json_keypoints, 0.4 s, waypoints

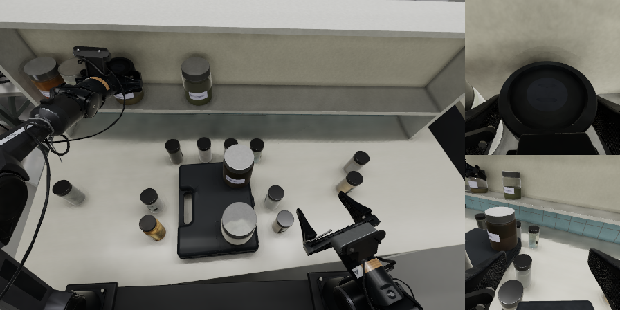R 174 -248 192, 94 28 -19, 31 -94 12, 100. L 566 260 229, 88 -4 -47, -5 -100 0, 99. Camera 14 -21 694, 51 -5 -86, -5 -100 3
{"right": {"points": [61.2, -281.3, 215.6, 155.7, -191.1, 185.5, 192.3, -304.1, 199.5]}, "left": {"points": [459.4, 264.8, 284.8, 562.6, 200.4, 228.8, 568.4, 319.3, 229.1]}}

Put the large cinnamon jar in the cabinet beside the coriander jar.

{"right": {"points": [61.2, -281.4, 215.7, 155.7, -191.1, 185.6, 192.3, -304.1, 199.6]}, "left": {"points": [450.8, 265.4, 288.4, 553.6, 200.5, 231.7, 559.4, 320.0, 231.8]}}
